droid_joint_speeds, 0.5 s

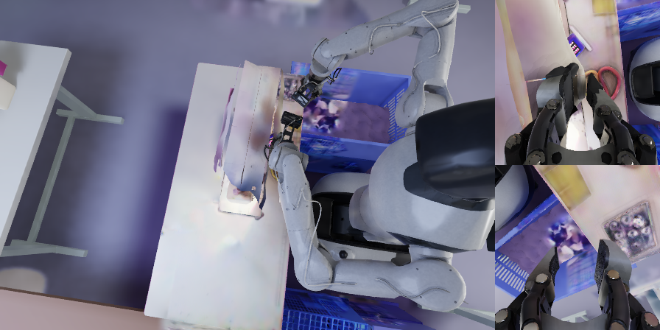R joints -76 20 64 -114 -9 -32 49, 306 -417 152, 10 14 -98, 82 -57 0, 43. L joints 11 -86 -21 -82 24 -30 -67, 387 -171 232, 1 -56 -83, -98 16 -11, 9. Camera 476 192 1208, 3 -25 -97, -99 -14 0

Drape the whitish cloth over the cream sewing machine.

[0.00, 0.00, 0.00, 0.00, 0.00, 0.00, 0.00, 0.64, 0.01, -0.03, 0.01, 0.10, 0.00, -0.06, 0.03, 1.00]
